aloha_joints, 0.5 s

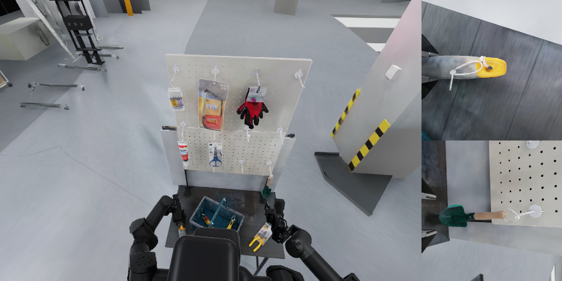R joints 21 -64 -3 -136 -80 24 -49, 449 -309 337, 87 -5 -50, -6 -100 0, 36. L joints -42 24 -50 -42 110 57 53, 439 236 31, -8 -3 -100, 32 -95 1, 22. Camera -113 -1 1406, 70 4 -71, 6 -100 0
[-0.741, 0.418, -0.872, -0.733, 1.918, 1.003, 0.924, 0.21, 0.366, -1.121, -0.046, -2.380, -1.399, 0.427, -0.851, 0.34]

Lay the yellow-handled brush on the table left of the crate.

[-0.762, 0.395, -0.893, -0.682, 1.896, 1.005, 0.887, 0.40, 0.366, -1.121, -0.046, -2.380, -1.399, 0.427, -0.851, 0.34]
